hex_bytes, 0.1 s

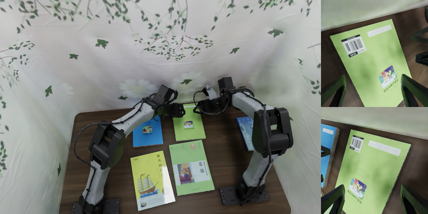R 187 845 512, -61 77 19, 77 50 41, 78. L 62 840 494, 53 79 30, 84 -46 -28, 78. Camera 919, -2 85 53, 100 2 0

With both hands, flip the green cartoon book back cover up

8008008007F78047F734D7FF7F87FF80080080033A
